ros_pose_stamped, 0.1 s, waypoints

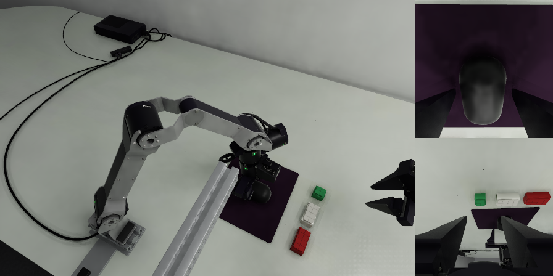R 338 -275 128, 6 56 -82, -99 12 0, 52. L 283 6 24, -1 -20 -98, 100 -5 0, 80. Camera -106 -38 718, 56 28 -78, 45 -89 0
right_pose: {position: {x: 0.3376, y: -0.2749, z: 0.1276}, orientation: {x: -0.633, y: 0.715, z: 0.199, w: 0.221}}
right_gripper: {position: 0.0525}
left_pose: {position: {x: 0.2827, y: 0.0064, z: 0.0237}, orientation: {x: 0.721, y: 0.685, z: -0.074, w: 0.072}}
left_gripper: {position: 0.0801}

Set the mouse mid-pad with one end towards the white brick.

right_pose: {position: {x: 0.3368, y: -0.2755, z: 0.1275}, orientation: {x: -0.634, y: 0.713, z: 0.197, w: 0.228}}
right_gripper: {position: 0.0537}
left_pose: {position: {x: 0.2813, y: 0.0077, z: 0.0216}, orientation: {x: 0.722, y: 0.684, z: -0.076, w: 0.069}}
left_gripper: {position: 0.0809}
